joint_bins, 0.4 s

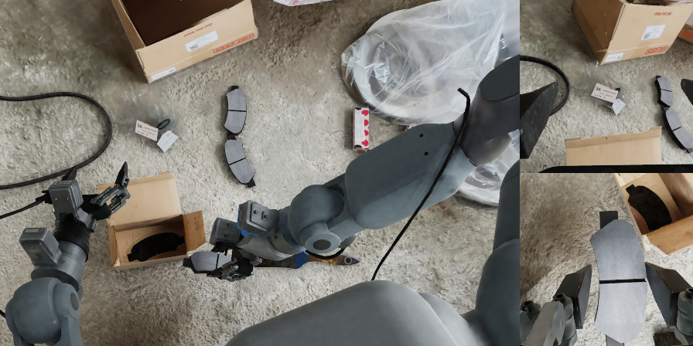R joints -4 55 -90 105 78 -13 15, 250 68 149, 7 61 -79, 85 -45 -27, 46. L joints 81 -64 -29 -103 -31 26 17, 470 189 240, 75 -44 -49, -34 -90 28, 95. Camera 108 32 1445, 20 -8 -98, -36 -93 0

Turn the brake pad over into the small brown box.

135 107 135 127 129 145 83 0 144 141 122 134 106 108 159 221
